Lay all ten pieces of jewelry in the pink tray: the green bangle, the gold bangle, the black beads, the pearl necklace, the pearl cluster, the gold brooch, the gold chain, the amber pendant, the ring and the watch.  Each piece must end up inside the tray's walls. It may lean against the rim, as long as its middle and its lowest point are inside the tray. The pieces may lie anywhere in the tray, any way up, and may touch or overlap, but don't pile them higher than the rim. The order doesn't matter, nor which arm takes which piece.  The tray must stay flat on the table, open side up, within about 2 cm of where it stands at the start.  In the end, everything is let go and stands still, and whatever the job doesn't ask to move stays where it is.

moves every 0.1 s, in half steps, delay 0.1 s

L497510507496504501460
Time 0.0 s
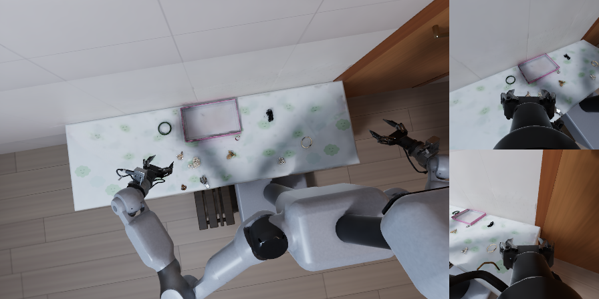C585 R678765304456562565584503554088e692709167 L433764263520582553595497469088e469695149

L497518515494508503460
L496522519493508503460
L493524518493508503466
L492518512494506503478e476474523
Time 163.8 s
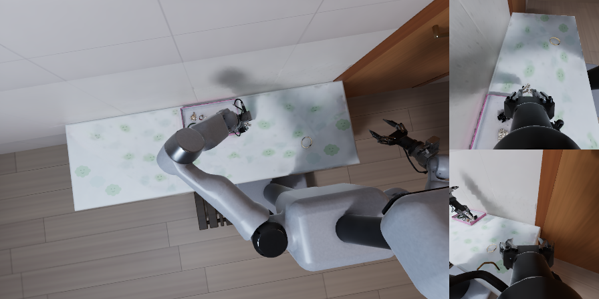C585 R678765304456562565584503554088e692709167 L532804310539591512530500404029e468661261

L476502523500494500500
L479502518
L478502523500496502500
L480502522502496502500
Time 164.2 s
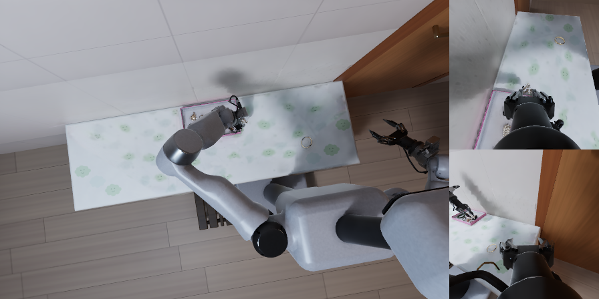C585 R678765304456562565584503554088e692709167 L527804314538591513533499406029e467662260

L478502523502496500500
L478502521500494500500
L474502523500494500500
L476502523500496500500
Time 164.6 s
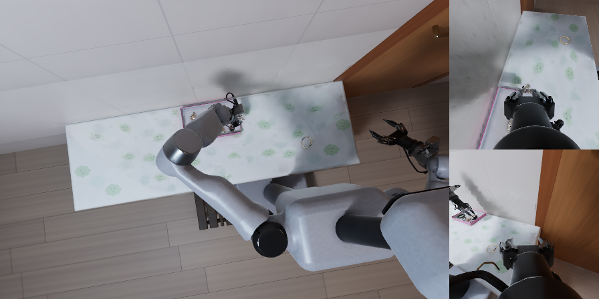C585 R678765304456562565584503554088e692709167 L524804318538591514536500407029e467663260

L474502525500496500500
L480502520500496500500
L480506520502496502500
L481510520500496500500
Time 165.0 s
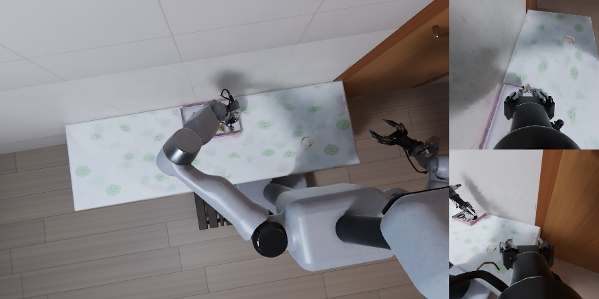C585 R678765304456562565584503554088e692709167 L519804322537591515539500408029e467663260

L480510522500494500500
L478510525
L478512523502496500500
L478512523500494500500e498518500
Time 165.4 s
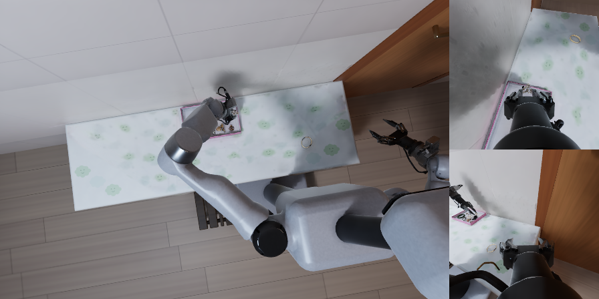C585 R678765304456562565584503554088e692709167 L515806326537591517542500409029e467665261

L478512521
L481508518500496502500
L488514511
L497520505
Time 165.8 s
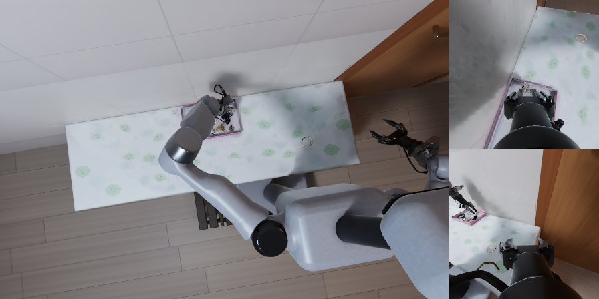C585 R678765304456562565584503554088e692709167 L512808329536592517544500410029e467668261

L498524502
L497522505
L497518505502498500500
L497516505
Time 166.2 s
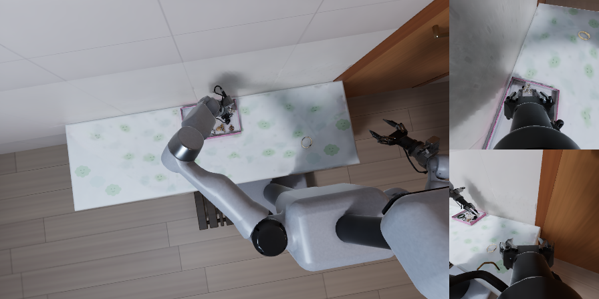C585 R678765304456562565584503554088e692709167 L512812329536592518545500411029e468671263

L498516502
L499514504
L499512504
L499512504
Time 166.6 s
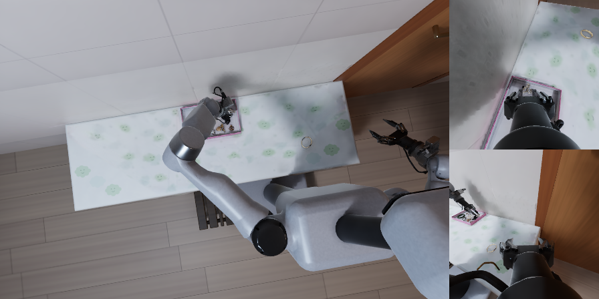C585 R678765304456562565584503554088e692709167 L511815329536592518545500411029e469673263

L497512505
L499510504
L499510504500498500500
L499512504
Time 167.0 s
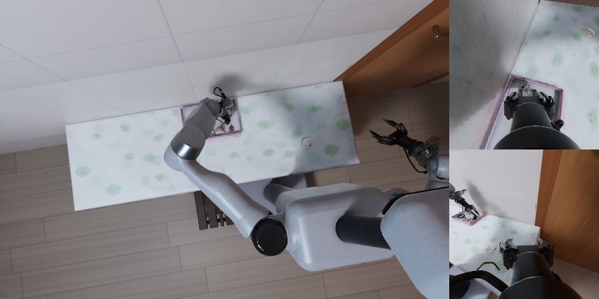C585 R678765304456562565584503554088e692709167 L511817330536592518546500411029e469674264

L498512502
L498512502e512500512
L499510504e513500514
L494510503500500502514
